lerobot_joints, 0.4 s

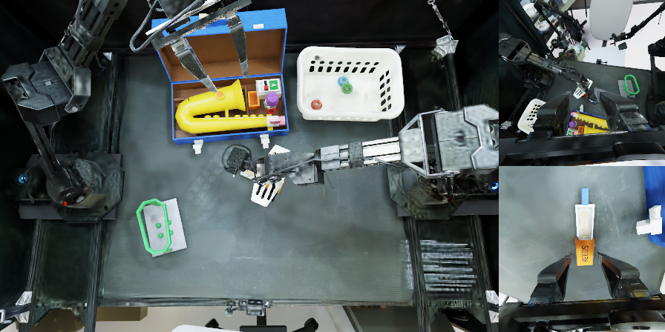R joints -1 22 9 -2 58 27, 4 -50 30, 3 -1 -100, 91 -42 3, 50. L joints 36 26 -59 -63 114 76, 102 35 426, -73 -38 -57, -35 92 -16, 46. Camera -136 -5 860, 22 2 -98, -1 -100 -2
{"right_j1.pos": -0.9, "right_j2.pos": 22.3, "right_j3.pos": 9.0, "right_j4.pos": -1.8, "right_j5.pos": 58.1, "right_j6.pos": 26.5, "right_grip.pos": 83, "left_j1.pos": 36.5, "left_j2.pos": 25.7, "left_j3.pos": -58.5, "left_j4.pos": -63.5, "left_j5.pos": 113.8, "left_j6.pos": 76.4, "left_grip.pos": 76}

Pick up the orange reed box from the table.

{"right_j1.pos": -1.0, "right_j2.pos": 23.7, "right_j3.pos": 9.6, "right_j4.pos": -1.9, "right_j5.pos": 56.1, "right_j6.pos": 26.7, "right_grip.pos": 84, "left_j1.pos": 36.5, "left_j2.pos": 25.7, "left_j3.pos": -58.5, "left_j4.pos": -63.5, "left_j5.pos": 113.8, "left_j6.pos": 76.4, "left_grip.pos": 77}
